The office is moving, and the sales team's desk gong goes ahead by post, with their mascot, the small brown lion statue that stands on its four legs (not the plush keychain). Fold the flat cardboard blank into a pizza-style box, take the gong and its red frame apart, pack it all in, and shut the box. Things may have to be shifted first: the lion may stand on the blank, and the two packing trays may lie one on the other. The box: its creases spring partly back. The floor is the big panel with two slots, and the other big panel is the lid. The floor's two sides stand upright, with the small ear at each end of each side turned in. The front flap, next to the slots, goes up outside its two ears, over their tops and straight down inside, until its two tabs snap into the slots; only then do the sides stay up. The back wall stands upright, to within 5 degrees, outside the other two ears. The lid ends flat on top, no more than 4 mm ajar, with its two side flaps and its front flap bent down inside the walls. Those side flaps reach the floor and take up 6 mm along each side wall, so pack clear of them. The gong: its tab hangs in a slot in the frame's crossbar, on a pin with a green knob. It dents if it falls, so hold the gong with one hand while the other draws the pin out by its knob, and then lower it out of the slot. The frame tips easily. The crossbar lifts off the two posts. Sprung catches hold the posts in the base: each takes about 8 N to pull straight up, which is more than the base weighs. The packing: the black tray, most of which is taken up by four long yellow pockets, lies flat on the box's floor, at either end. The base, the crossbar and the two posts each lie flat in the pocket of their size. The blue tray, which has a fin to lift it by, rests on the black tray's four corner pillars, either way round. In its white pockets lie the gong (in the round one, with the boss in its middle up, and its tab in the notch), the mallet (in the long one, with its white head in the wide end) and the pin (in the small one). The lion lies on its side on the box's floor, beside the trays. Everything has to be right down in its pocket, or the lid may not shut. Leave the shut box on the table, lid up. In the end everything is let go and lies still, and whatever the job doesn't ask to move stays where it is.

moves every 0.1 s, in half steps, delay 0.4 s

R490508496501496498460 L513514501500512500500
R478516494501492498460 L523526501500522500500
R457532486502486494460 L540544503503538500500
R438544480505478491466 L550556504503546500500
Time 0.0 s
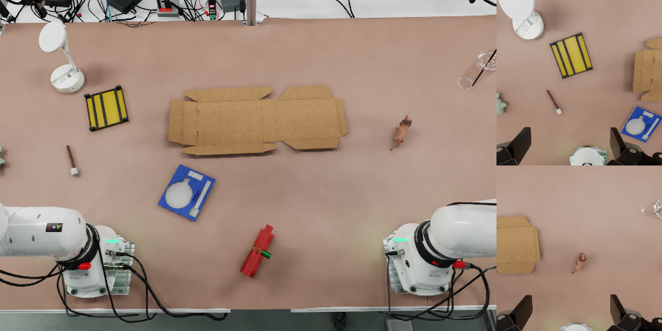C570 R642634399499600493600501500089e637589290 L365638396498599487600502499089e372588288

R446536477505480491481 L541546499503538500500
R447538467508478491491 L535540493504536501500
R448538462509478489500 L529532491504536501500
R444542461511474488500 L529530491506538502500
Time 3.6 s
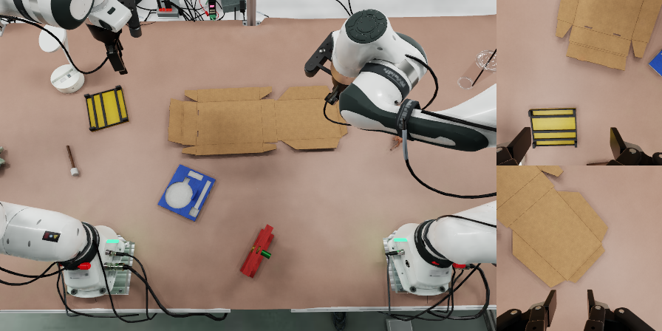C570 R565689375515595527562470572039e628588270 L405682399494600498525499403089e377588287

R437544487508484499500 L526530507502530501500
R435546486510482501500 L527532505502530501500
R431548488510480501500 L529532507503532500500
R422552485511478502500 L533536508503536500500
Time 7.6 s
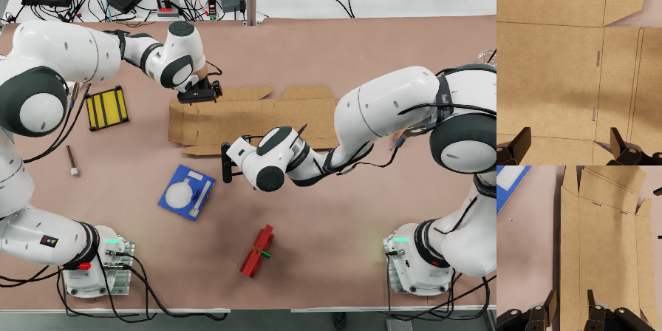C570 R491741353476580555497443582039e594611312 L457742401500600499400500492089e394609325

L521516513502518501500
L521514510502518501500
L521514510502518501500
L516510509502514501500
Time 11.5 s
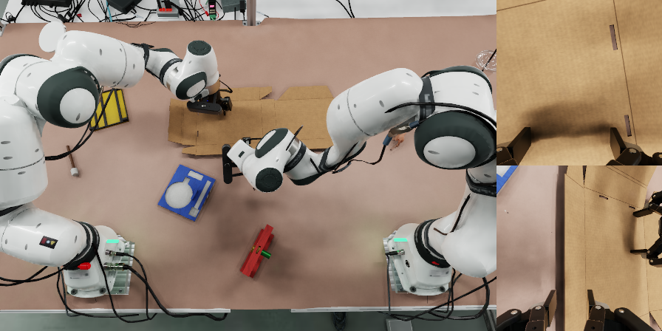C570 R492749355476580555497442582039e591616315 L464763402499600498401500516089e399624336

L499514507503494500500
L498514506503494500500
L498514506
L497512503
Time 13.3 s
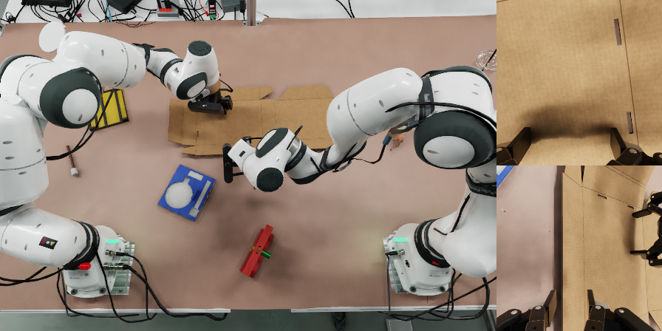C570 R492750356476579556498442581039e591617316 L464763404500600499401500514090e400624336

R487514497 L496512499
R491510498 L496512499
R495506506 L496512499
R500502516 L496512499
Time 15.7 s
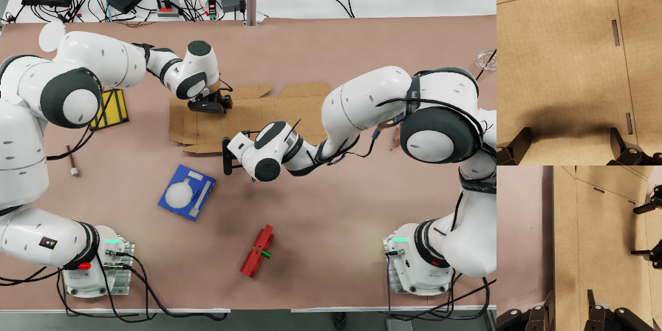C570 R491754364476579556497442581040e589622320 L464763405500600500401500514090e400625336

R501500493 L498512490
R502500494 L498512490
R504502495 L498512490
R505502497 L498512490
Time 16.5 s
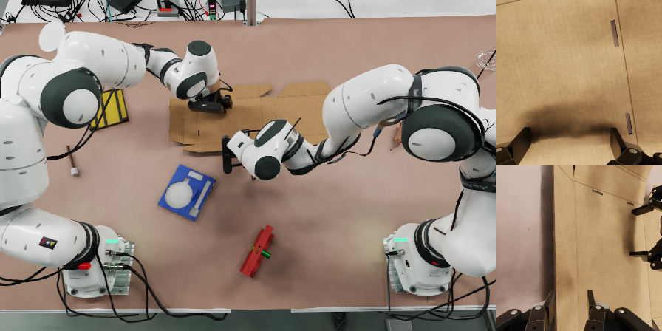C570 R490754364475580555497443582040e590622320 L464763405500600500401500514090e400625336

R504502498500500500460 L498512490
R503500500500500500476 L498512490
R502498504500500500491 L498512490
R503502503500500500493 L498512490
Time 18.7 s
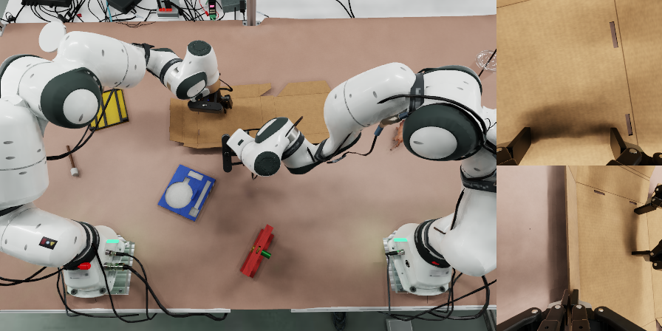C570 R490753364476582551497447585006e591621321 L464763405500600500401500514090e400625336

R491502495463500500496 L494512492
R487502494462500501496 L490512494
R487502494462502501496 L490512494
R487502494463502500496 L490512494
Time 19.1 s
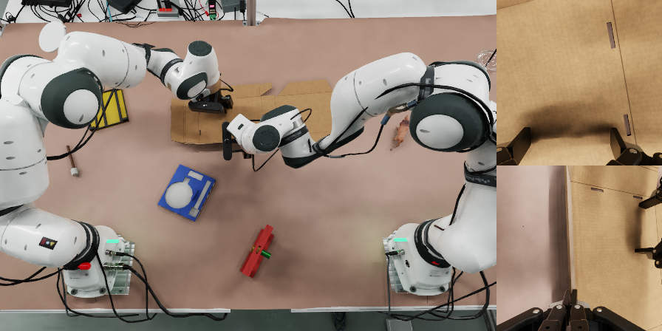C570 R492751367478590538496460592004e595621325 L465763404500600500401500514090e400625336

R487502494462500498496 L490512494
R487502494460500497496 L490512494
R487502491463500497496 L490512494
R487502491466500499496 L490512494
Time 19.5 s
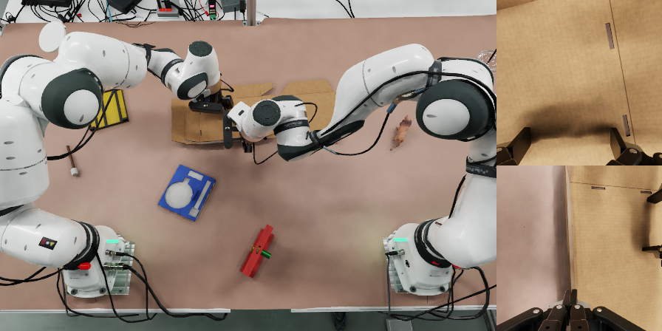C570 R492751368478595523496476597004e600624330 L465763404500600500401500514090e400625336

R486502488474500499496 L490512494
R486502485482500500496 L490512494
R488502484487500499496 L490512494
R488504484490500499496 L490512494
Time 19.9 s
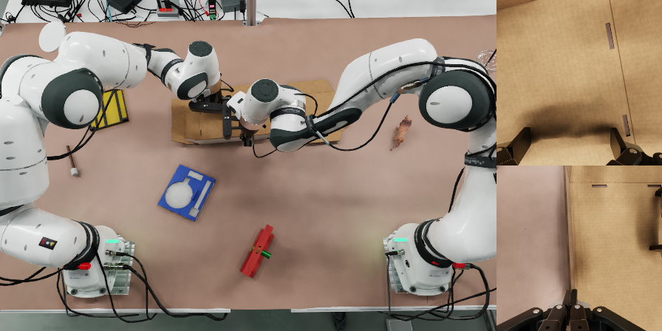C570 R492750370479597508496491600004e604628336 L465763404500600500401500514090e400625336

R489504482490500499496 L490512494
R489504482490500499496 L490512494
R489504482492500501496 L490512494
R490504484493500502496 L490512494
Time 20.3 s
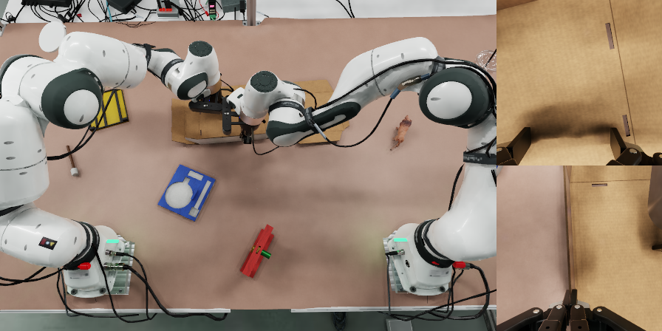C570 R492750370479598503496496600004e605631338 L465763404500600500401500514090e400625336

R492504485 L490512494
R493504486 L490512494
R493504486 L490512494
R493504486 L490512494
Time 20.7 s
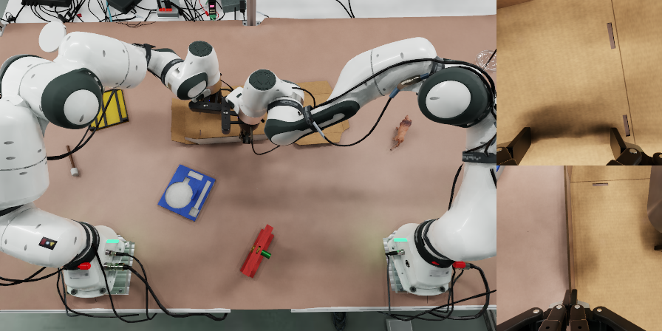C570 R492750370480598501497498600004e605632339 L465763404500600500401500514090e400625336

R493504486 L490512494
R492504485 L490512494
R493504486 L490512494
R493504486 L490512494
R493504486 L490512494
R493504486 L490512494
R494502489 L493502496
R497502492 L495492496
R498502496 L497482497
R500502500 L500472500
L500472500
L500472500
L500472500
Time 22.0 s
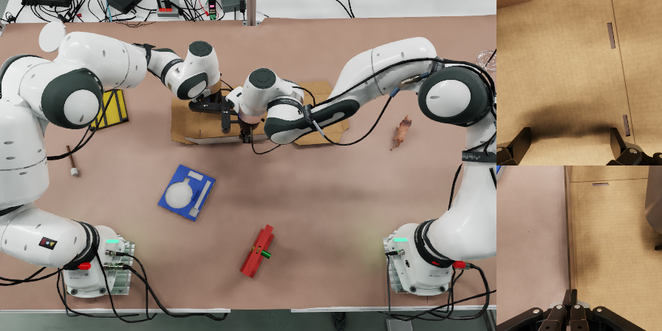C570 R492750370479598500497499600004e606633339 L465763404500600500401500514090e400625336

L500472500
L500474500
L501476498
L495472485498494493500
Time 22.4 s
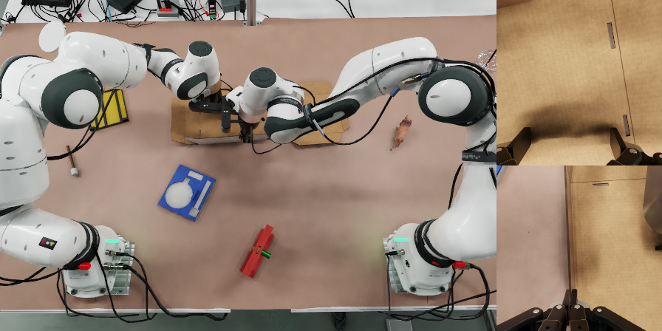C570 R492750370479598499497500600004e606633339 L465763404500600500401500514090e400625336

L487470473498488490500
L476462452496476483500
L466454436494464476500
L458448423495458472500
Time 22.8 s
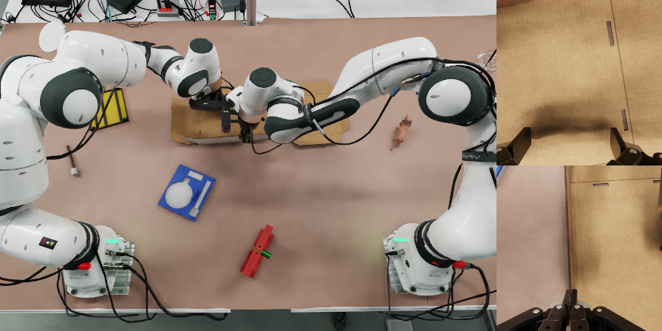C570 R491750370479598499497500600004e606633339 L465761405499600500401500513090e399624335

L449442418494454471500
L445440414495452472500
L443440416495452472500
L446444416497452473500
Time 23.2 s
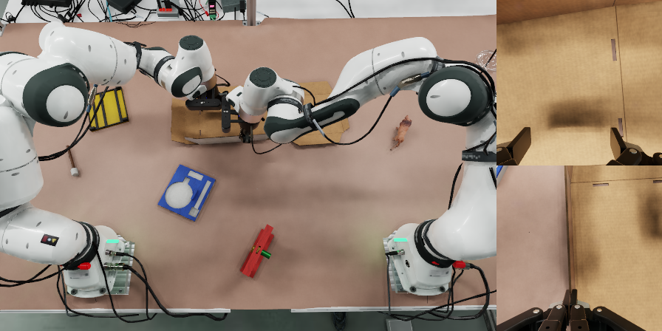C570 R491750370479598499497500600004e606633339 L464756401508600498400508503090e395619333

L448448417497454473500
L452458415500464479500
L456468416502472486500
L464482413504482495500
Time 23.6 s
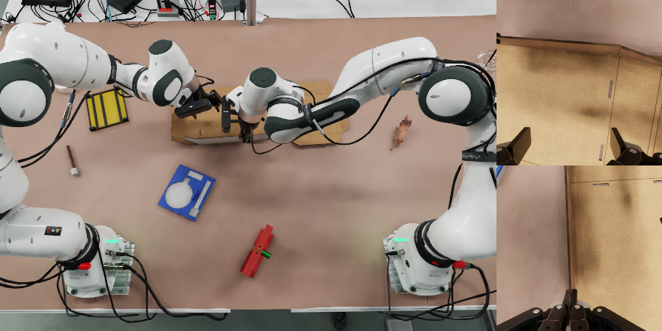C570 R491750370479598499497500600004e606633339 L459748391524597496405523478090e385609327

L473492410506490500500
L480504416506494502500
L482512423507498504500
L480532453507498504500
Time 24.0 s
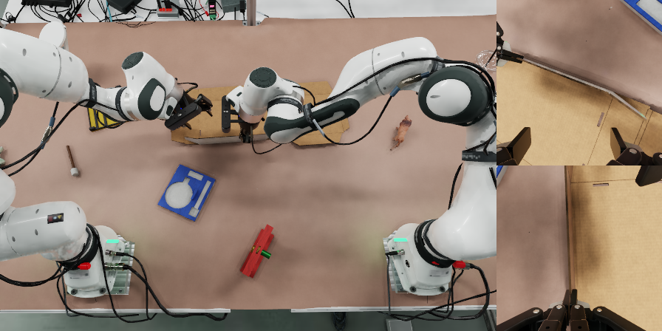C570 R491750370479598499497500600004e606633339 L456742379537593498414534461090e377601319

L479550479507498504500e499520531
L482548508507496504500
L490544526
L500534540
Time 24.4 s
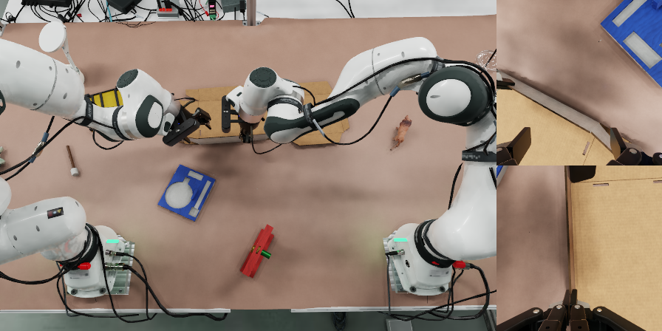C570 R491750370479598499497500600004e606633339 L456743366538592499416534459090e376598315

L505520552
L511512560
L513508562e498524533
L517508557e502524531
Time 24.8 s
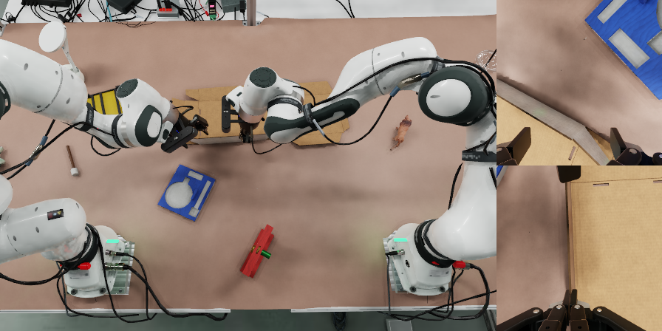C570 R491750370479598499497500600004e606633339 L452748365536593500415533459090e376600317

L522508554
L530510548
L540510543
L548510534
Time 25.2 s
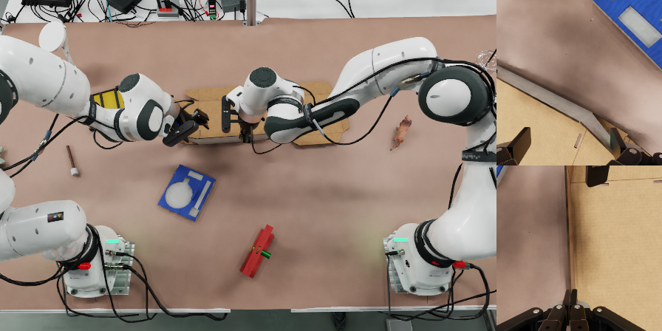C570 R491750370479598499497500600004e606633339 L453749372536593502415534459090e377602320

L553510528
L519500524
L482488524
L447476533
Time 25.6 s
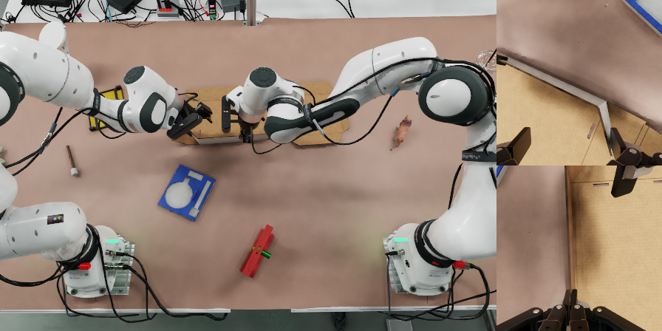C570 R491750370479598499497500600004e606633339 L456749378536593502415534459090e377604323

L423466542503500500500
L433468534
L444474552507504498500
L460482564511506496500
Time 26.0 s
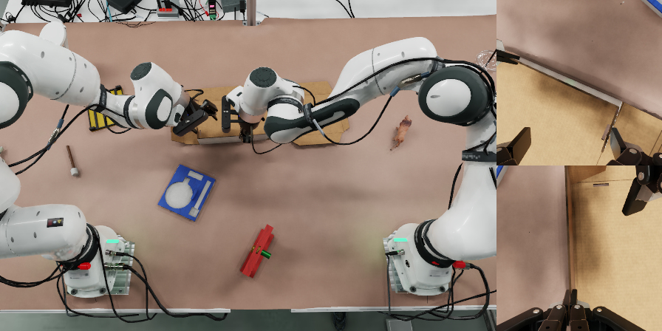C570 R491750370479598499497500600004e606633339 L459748381537593501416534459090e379605324

L472488571512508495500
L479494582514508493500
L481500592512510492500e451542544
L482508596512510492500e444552555
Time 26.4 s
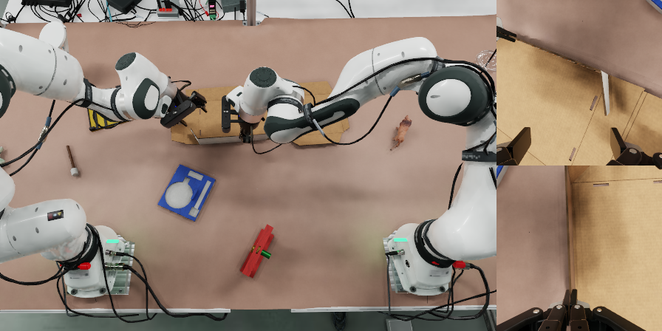C570 R491750370479598499497500600004e606633339 L450745387538593502416535459090e373604323

L483514602511508488500
L484514606509506487500
L491514601509506487500
L492512600511508488500
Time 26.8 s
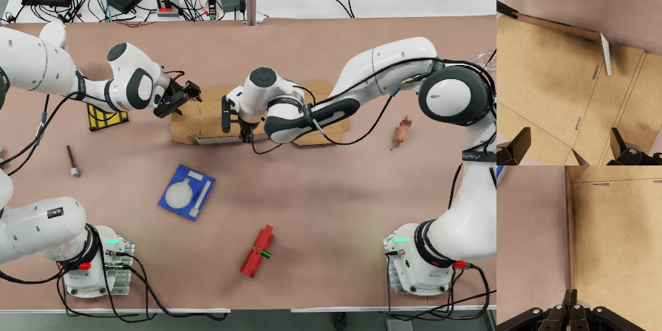C570 R491750370479598499497500600004e606633339 L445742398539592507415539465090e369605325

L493512593512508489500e444574552
L494514580511508491500e445572545
L497526564508504491500
L502534549502502491500
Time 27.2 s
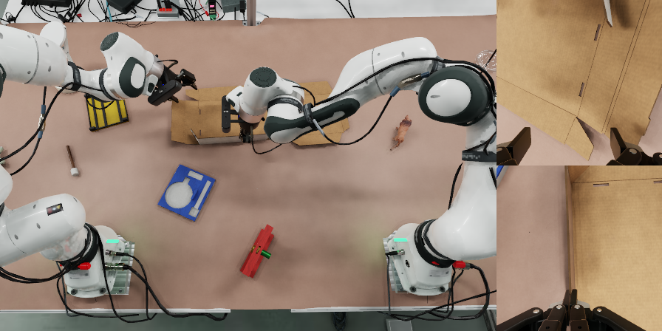C570 R491750370479598499497501600004e606633339 L441742412543590510416544470090e362612331

L510538538501500493500
L513530525
L511528521e482544524
L510528516e484540521
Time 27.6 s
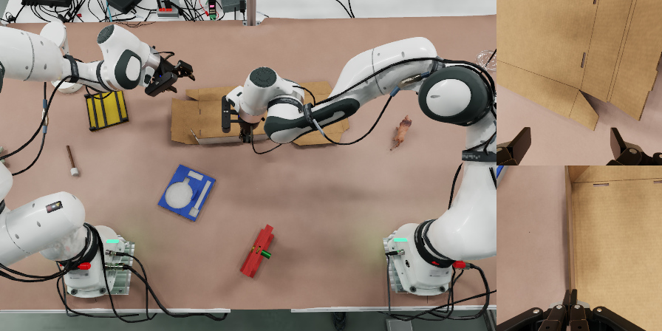C570 R491750370479598499497501600004e606633339 L439743423546588513416548475090e356619336

L508528515
L508528512
L508528512
L506528511
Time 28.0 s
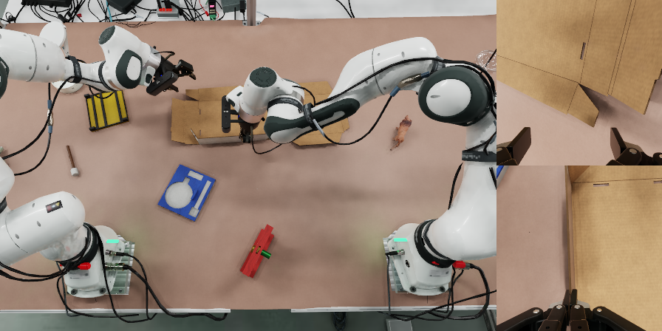C570 R491750370479598499497501600004e606633339 L439747426547587513416549476090e354624339

L505524510
L503520508e492526512
L503516508e494522510
L503514508
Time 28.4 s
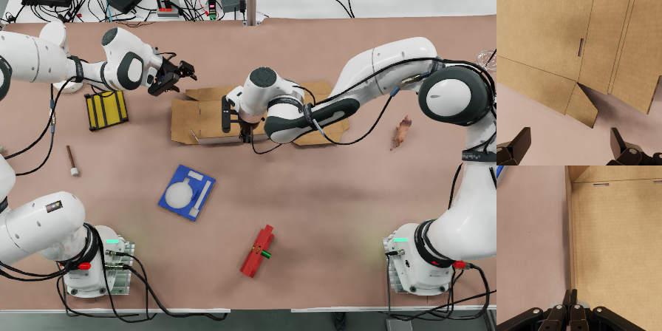C570 R491750370479598499497501600004e606633339 L440749427548587513416549476090e353627341

L503512505
L503512505
L503510503
L503508503
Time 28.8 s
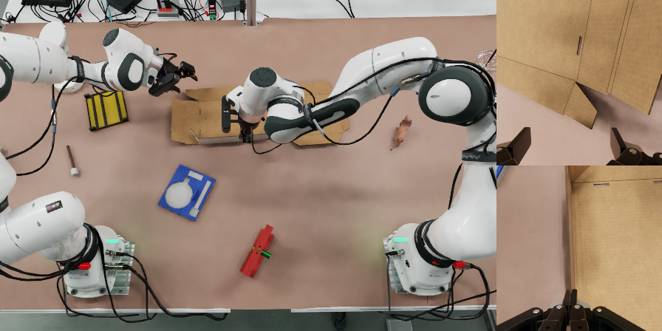C570 R491750370479598499497501600004e606633339 L440750427548587513416549477090e352629341

L502504504
hold
L500498503
L502496501
